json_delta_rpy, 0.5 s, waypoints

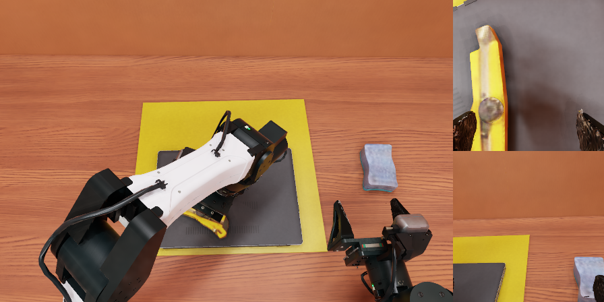R 243 -233 187, 99 9 -8, 8 -99 -8, 96. L 314 47 71, 14 36 -92, 93 -37 -1, 77. Camera 52 1 753, 47 1 -88, 1 -100 -1

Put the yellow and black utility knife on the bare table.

{"right": {"position": {"x": 0.0, "y": 0.0, "z": 0.1}}, "left": {"position": {"x": -33.9, "y": 8.4, "z": 5.3}, "rotation": {"roll": -5.9, "pitch": 3.1, "yaw": -2.3}, "grip": 0.79}}
